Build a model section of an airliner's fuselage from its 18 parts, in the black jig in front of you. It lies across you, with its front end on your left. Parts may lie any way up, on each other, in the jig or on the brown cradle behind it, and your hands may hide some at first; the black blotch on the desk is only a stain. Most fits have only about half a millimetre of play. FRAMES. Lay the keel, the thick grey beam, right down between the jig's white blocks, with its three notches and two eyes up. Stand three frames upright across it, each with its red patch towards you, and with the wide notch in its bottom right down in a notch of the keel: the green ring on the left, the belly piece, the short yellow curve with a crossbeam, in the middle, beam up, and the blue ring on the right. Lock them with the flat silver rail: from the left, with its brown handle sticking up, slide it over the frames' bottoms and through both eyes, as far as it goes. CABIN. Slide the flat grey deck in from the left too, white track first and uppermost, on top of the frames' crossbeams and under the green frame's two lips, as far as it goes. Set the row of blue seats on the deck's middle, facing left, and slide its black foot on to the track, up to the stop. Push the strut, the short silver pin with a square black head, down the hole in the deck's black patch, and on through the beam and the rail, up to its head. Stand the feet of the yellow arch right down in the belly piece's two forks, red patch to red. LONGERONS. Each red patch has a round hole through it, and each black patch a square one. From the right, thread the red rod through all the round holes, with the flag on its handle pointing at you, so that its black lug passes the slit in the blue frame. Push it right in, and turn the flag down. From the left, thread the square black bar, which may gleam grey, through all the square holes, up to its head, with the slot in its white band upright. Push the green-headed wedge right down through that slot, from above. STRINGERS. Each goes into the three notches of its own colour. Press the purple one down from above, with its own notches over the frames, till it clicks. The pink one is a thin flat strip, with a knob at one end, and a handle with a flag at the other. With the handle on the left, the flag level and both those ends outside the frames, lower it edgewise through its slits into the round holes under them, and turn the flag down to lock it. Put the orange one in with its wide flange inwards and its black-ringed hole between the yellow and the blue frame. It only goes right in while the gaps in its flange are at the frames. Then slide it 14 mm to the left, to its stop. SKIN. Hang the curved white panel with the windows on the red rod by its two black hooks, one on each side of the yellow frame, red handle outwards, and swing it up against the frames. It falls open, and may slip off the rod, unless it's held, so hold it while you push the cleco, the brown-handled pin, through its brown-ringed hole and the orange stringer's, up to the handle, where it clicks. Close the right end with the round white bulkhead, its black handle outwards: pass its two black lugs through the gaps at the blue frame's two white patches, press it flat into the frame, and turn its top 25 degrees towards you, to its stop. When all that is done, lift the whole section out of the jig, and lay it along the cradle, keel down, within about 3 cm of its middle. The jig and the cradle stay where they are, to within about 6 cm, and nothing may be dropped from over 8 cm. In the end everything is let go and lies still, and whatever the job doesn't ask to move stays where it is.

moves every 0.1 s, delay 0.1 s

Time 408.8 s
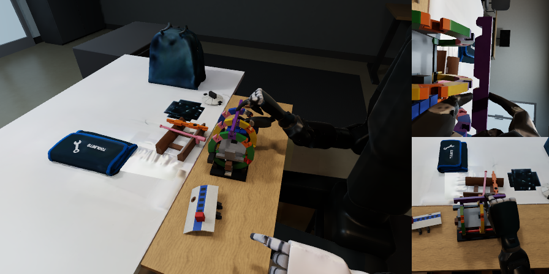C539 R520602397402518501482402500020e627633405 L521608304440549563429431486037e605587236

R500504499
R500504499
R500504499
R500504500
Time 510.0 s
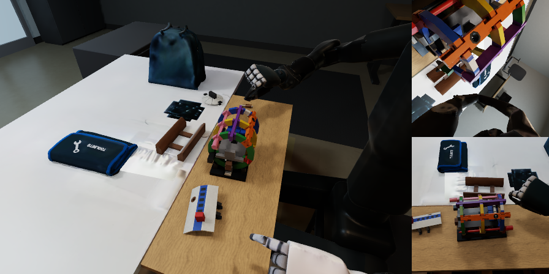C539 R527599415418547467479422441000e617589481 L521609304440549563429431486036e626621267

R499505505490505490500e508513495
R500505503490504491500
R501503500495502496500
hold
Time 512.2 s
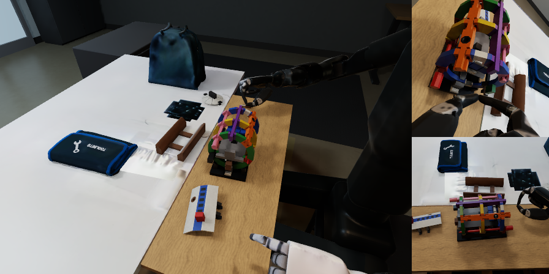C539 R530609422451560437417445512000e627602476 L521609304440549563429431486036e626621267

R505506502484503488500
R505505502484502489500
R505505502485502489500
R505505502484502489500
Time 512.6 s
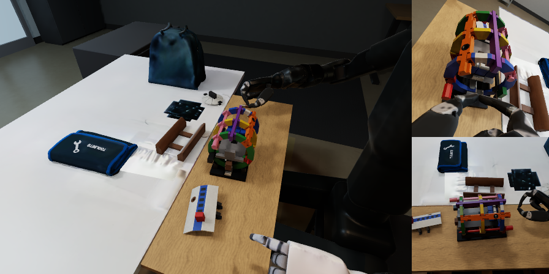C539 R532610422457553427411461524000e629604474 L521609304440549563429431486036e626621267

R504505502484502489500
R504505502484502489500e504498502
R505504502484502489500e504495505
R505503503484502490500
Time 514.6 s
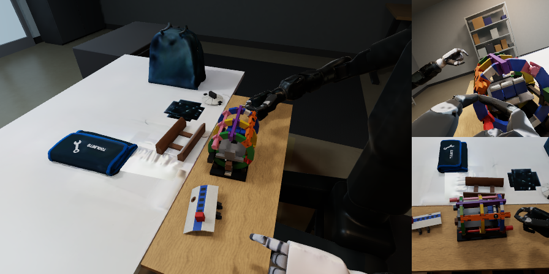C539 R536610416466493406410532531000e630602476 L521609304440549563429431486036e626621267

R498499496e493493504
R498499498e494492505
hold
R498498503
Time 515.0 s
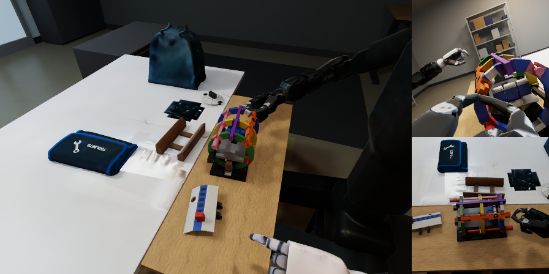C539 R536611414466493406410533530000e629601476 L521609304440549563429431486036e626621267

R498498503
R498498502
R499499501
hold
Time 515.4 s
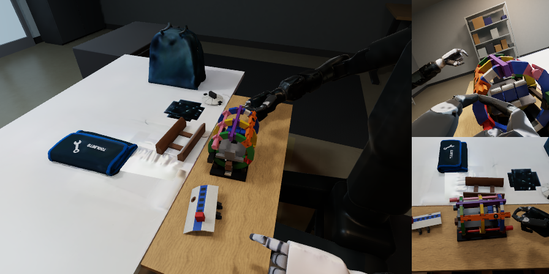C539 R536610415466493406410532530000e629601477 L521609304440549563429431486037e626621267

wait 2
R499500498
R498499495
R498499493
R499499493
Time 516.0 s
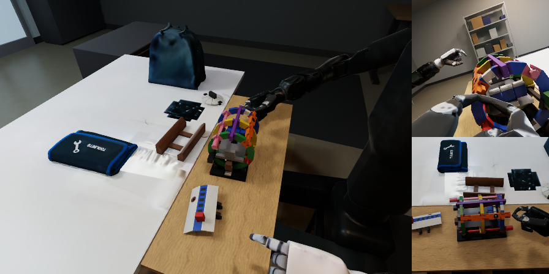C539 R535610415465494407411531532000e628601477 L521609304440549563429431486037e626621267

R499500492
R499501492e493496501
R499501491e492495501
R499500492
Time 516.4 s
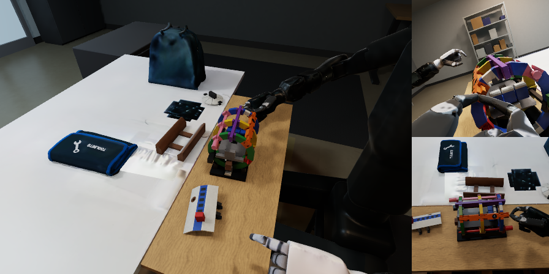C539 R535610412465493407411532531000e627600477 L521609304440549563429431486037e626621267

R498499493
R498499493
R499499492
R499500491
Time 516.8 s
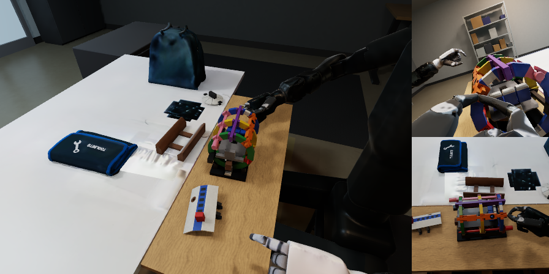C539 R534610411465494407411532532000e625600477 L521609304440549563429431486037e626621267

R499500491
R499500492e493498499
R500500494e494497501
R501501495
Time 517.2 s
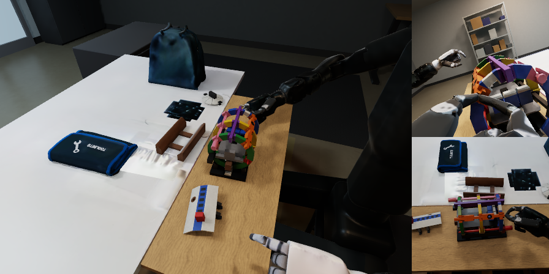C539 R534610409464493407411531532000e624600476 L521609304440549563429431486037e626621267

R500500500500500500500
hold
hold
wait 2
R504501511 L498501503496502501487
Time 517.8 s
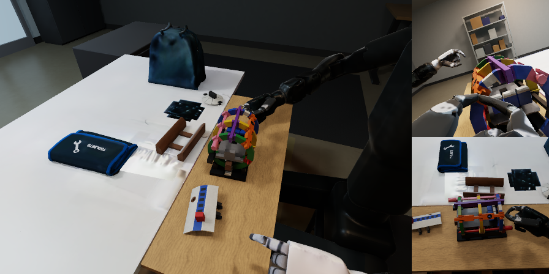C539 R533610409464494407411531532000e624599477 L521609304440549563429431486037e626620266

R507501524 L496503506493505502487
R510500535503501501500 L494504508490508504494
R511502543506504502500 L492505508488509504500
R509501533505503501500 L493503505491506503500
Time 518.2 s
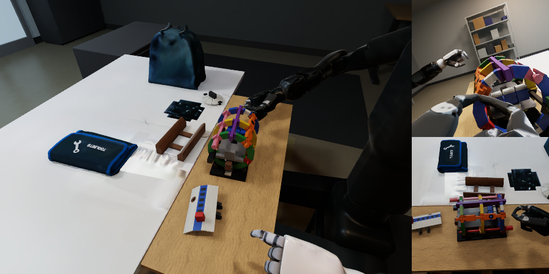C539 R536609416466493406410530531000e627596480 L520610307443553562431428498027e624620264

R510501525510504503500 L492503506489507504500
R513497520515505507500 L492506509486510505500
R515494520516506508500 L490505510484511505500e472482475
R516495521516507508500 L489505510484511506500e469478472
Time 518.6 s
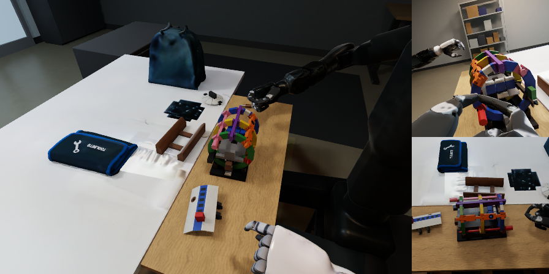C539 R540608425461505408410518540000e634591484 L517612310446560559435426517027e617617259

R516495520516506508500 L489505511483512506500
R516495519516506508500 L489506510483512505500
R516495520516506507500 L489505510483511506500
R516495520516506507500 L489505510483511506500e464472478
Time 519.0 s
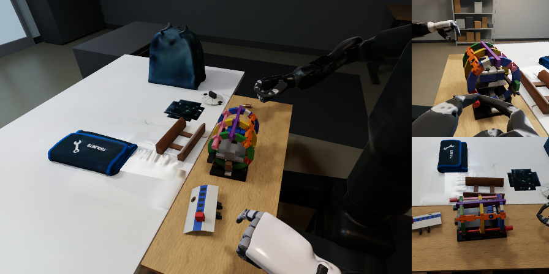C539 R545606432452520415413497549000e641587487 L514614314450569552446428543027e606610251

R516496520517506508500e524491503 L489505511484511505500e462467477
R516497520517506507500e523492502 L489505510482512506500
R516498520516507506500 L488504509483511506500
R517498520516507507500 L488503511484511506500e463472491
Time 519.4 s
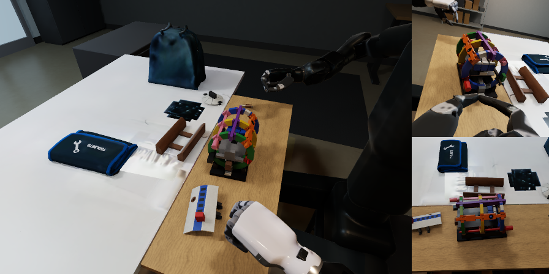C539 R551603440441533427420472552000e650582488 L510617319452577543460438567027e592600245

R517497520516506507500 L488503510483511506500e461469491
R517498520516506507500 L488503509482512507500
R516497520517507507500 L487502510483512507500
R516498519516507507500 L487503511484511506500e464476502
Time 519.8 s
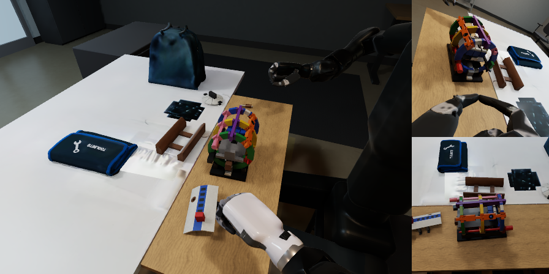C539 R556601446432540438427453550000e656579489 L507620323452581533474451583027e581592243

R515498518515506506500 L487502511484511506500e463473503
R515499518515506505500 L486501510483511507500
R513499516513505505500 L485499511484511507500
R511500514511505504500 L486500512485511507500e467481511
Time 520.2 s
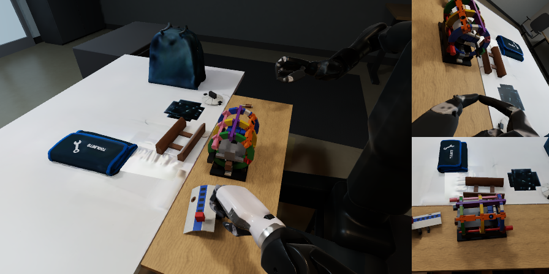C539 R561599452423543454438434543000e661575489 L504623328451584521493472596027e567585246

R507502509506503501500 L486501512485511507500e467479512
R503502505 L486500511484511507500
R501501503e505503498 L484501510487509507500
R500500502e505505497 L485503510490507505500
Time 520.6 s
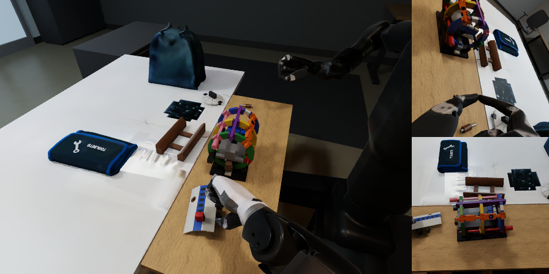C539 R563598455421544458440431541000e663574489 L500626332446584511508493599027e557580250

R501502502 L489504507493505503500e480486511
R501503501 L490503505497502502500
L491502503
L492504501e492491504
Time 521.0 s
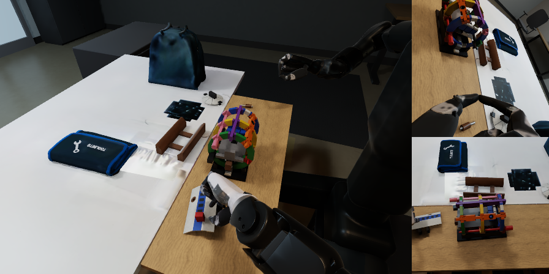C539 R563598455421545458440431541000e664574488 L497628333445583507512499599027e551576253

L495506502e491489504
L494505500
L491503499
L494502499
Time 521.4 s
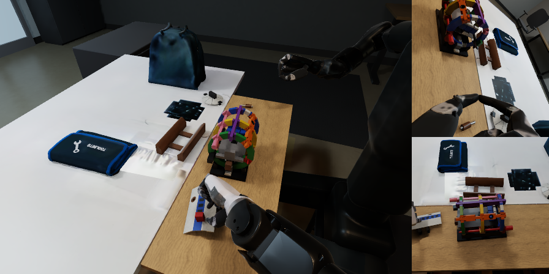C539 R563599455421545459440431541000e664574488 L495631334445583508512499599027e549575255

L497501499e495490502
Le495490501
L498499499
L497496499
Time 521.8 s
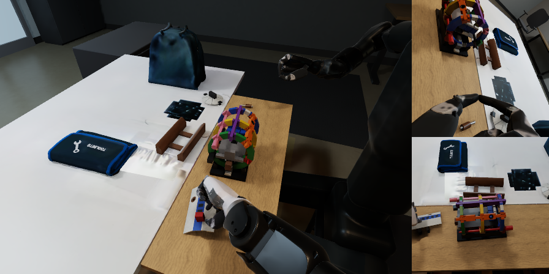C539 R563598455421545459440431541000e664574488 L495632334445583508513499599027e548573255

L498497499
hold
hold
hold
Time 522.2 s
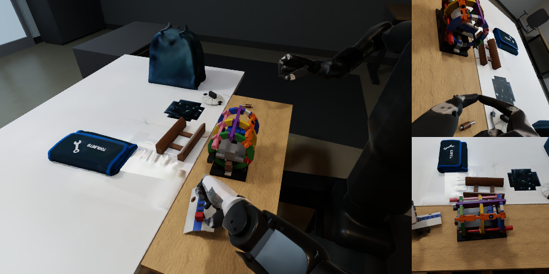C539 R563599455421545459440431541000e664574488 L495631334445583508512499599027e548573255

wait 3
L499502501
L497504501
L496505501
L497505501e492491505
L498506502499501501500e491489506
L496504501
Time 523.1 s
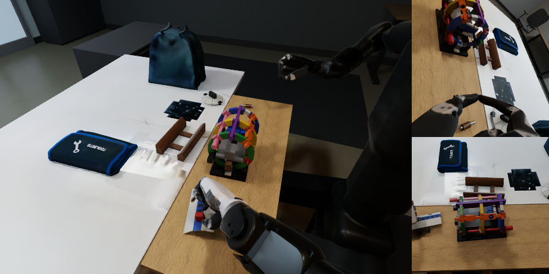C539 R563599455421545459440431541000e664574488 L495634334446584508512499599027e546572256

L493501501
L494503501
L496505501
L498507502e493495506
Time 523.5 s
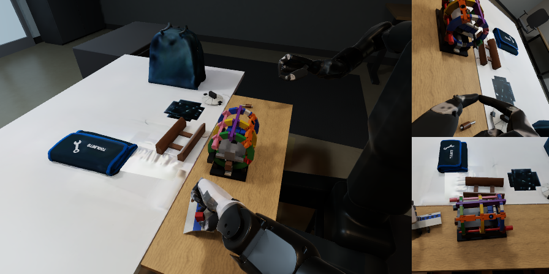C539 R563599455421545459440431541000e664574488 L492634334444583507512500599027e545570257

L499505502e494494505
L499502501
hold
hold
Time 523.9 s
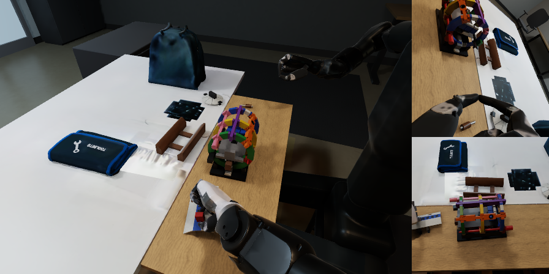C539 R563599455421545459440431541000e664574488 L492636334444582507512500599027e544569258

hold
L500500501500500500475
L500500501500500500475
L500500501500501500493
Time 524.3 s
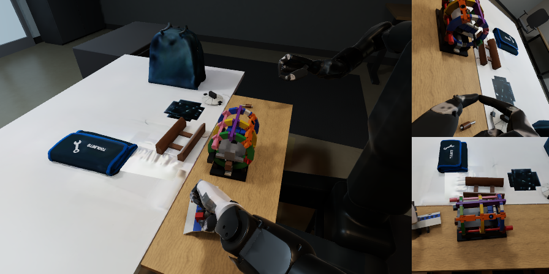C539 R563599455421545459440431541000e664574488 L492636334444582507512500599012e544569258

L500500501500500500493
L500500501500500500493
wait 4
L501494500500495500493
L503488500500491500493
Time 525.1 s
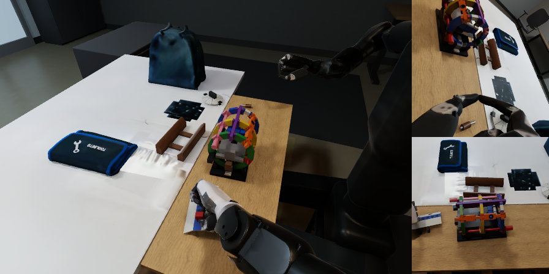C539 R563599455421545459440431541000e664574488 L492636334444583505510500600012e544569258

L507490501500486500493
L507495499500482500493
L511500500501481499493
L513502501501482499493
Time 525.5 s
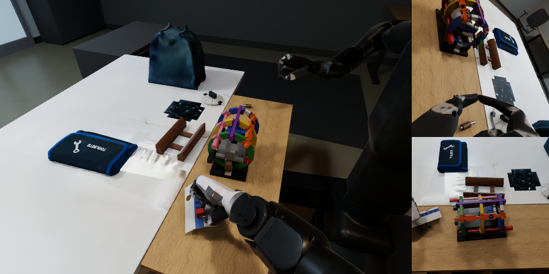C539 R563599455421545459440431541000e664574488 L492632333443582491485501599012e544570258

L514502503501482499493
L514502504501482499493
L513502505501482499493
L512502506501482499493e505538513
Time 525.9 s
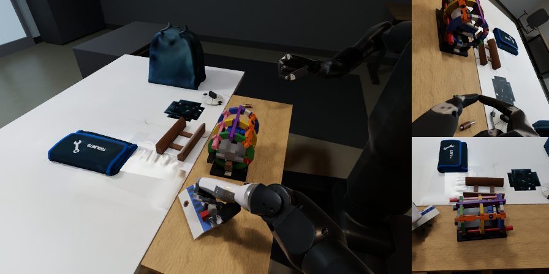C539 R563599455421545459440431541000e664574488 L495632332448582475459501591012e545577260

L512502507502483499493e507543515
L514504507503483498493
L512510505502490498493
L507509506502497499493e510524507
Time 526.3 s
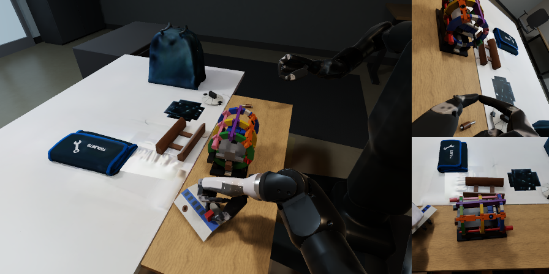C539 R563599455421545459440431541000e664574488 L498633333454582465440501580012e546588265

L503509503e513524503
L504511499
L504509498
L501504498e504507501
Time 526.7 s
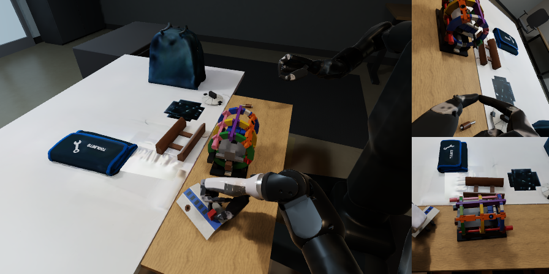C539 R563599455421545459440431541000e664574488 L499635334454582466440499580012e548594266

Le503505501
hold
L501502499
hold
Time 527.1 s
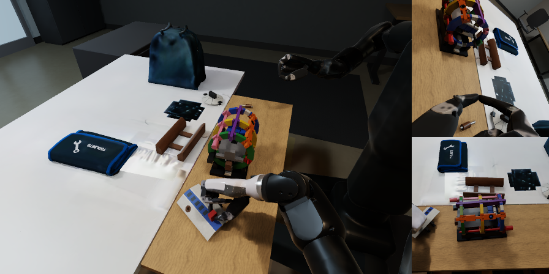C539 R563599455421545459440431541000e664574488 L499635334454582466440499580012e549595266

hold
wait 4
L500500500500499500530
L500500500500499500530
L500500500500500499519
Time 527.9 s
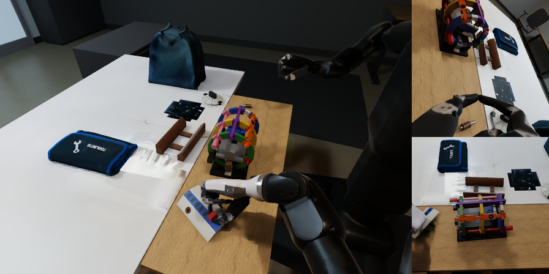C539 R563599455421545459440431541000e664574488 L499635333455582466439500579022e549596266

L500500500500500500505
hold
hold
hold
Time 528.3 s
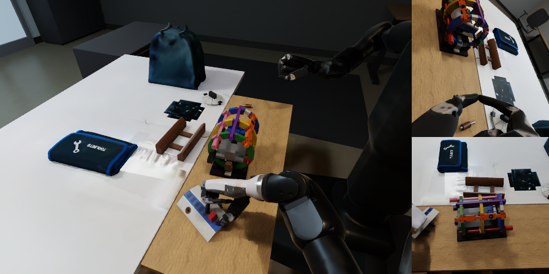C539 R563599455421545459440431541000e664574488 L499635333455582466439500579032e549596267

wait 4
R499503501504498501531 L506489505
R498505502508495501531 L511478510
R496508504512493501520 L511472514505501498491
R495509505514492501505 L508472513509502495491e503506502
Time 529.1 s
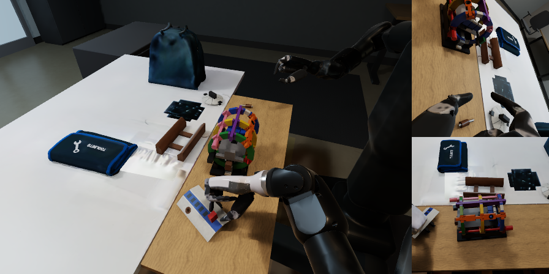C539 R563601456423548459439427530026e664574488 L503631335457584466439501579032e549596267

R495510507516492501500 L501481503512501492500e512507492
R495511507517492502500 L496492495515499489500
R494511508517491502500 L494500490514498488500
R494511508517491502500 L490498485513497489500e516499482
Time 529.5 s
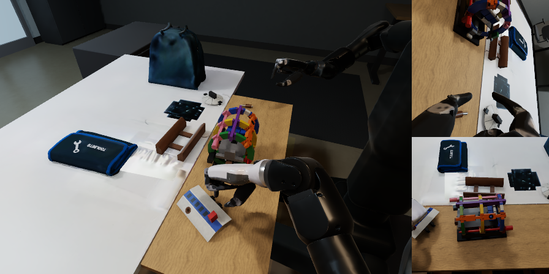C539 R562605457426555461438422508026e661574489 L504626338469593483440495580028e551596265

R493510508517492502500 L490498486513498489500e516502485
R493509507517492502500 L491500487514498488500
R494509507517491502500 L492501486513498487500
R494510506517491502500 L491500486513498488500
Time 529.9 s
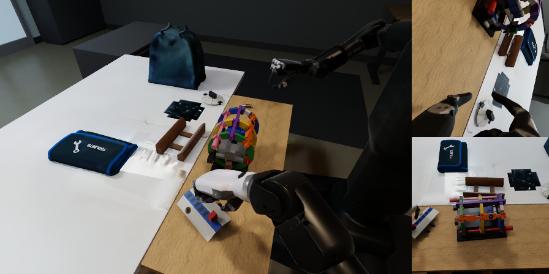C539 R560611461429563468441422478026e657573490 L502625335489599505439489578028e556595259

R493510506517491502500 L490499487513498488500
R493509506517491502500 L491500487514499487500
R492508506517491502500 L491500488514498488500
R493508506517491502500e481490505 L490500488513498488500
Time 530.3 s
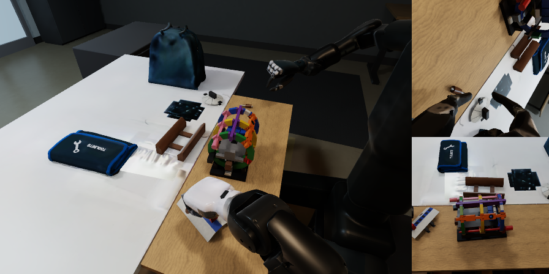C539 R559617463432569476446431452026e653572491 L500625332506597525437485576028e558594257

R492508505516491502500e480489505 L492500490512499489500
R492507506517490503500 L491500491510498491500
R490505507518491504500 L493499494508498493500
R492506507517491503500 L495499496507499494500
